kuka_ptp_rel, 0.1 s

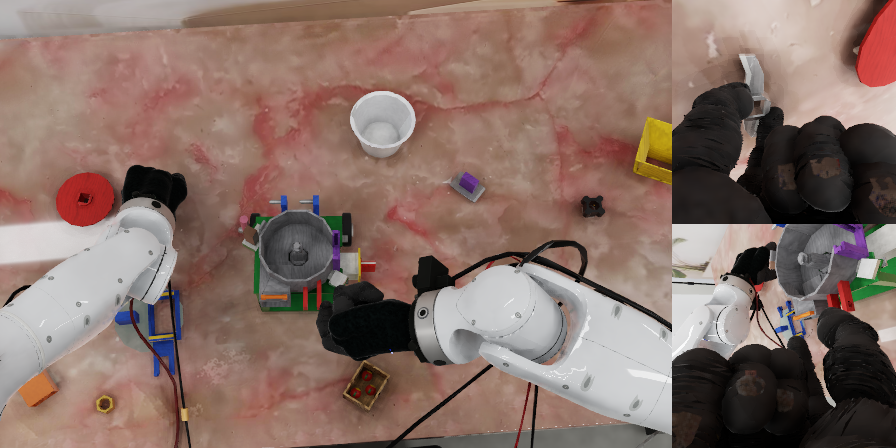R joints -55 -25 34 -130 -124 -35 -26, 333 -51 233, 51 12 -85, 24 -97 1, 23, tips 13 -128 197, 9 -165 196, 8 -122 129, 21 -120 123, 32 -118 111. L joints 29 -57 12 -67 27 27 -9, 569 204 17, 3 -12 -99, 99 15 1, 21, tips -5 126 187, -7 163 190, -1 122 126, 9 123 120, 18 125 100. Camera 79 -20 1214, 34 -3 -94, -9 -100 0

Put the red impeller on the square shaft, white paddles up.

R: GRIP(25.4)
L: PTP_REL {A1 0.67, A2 0.09, A3 -1.01, A4 0.01, A5 0.82, A6 -0.15, A7 -0.39}
L: GRIP(11.8)
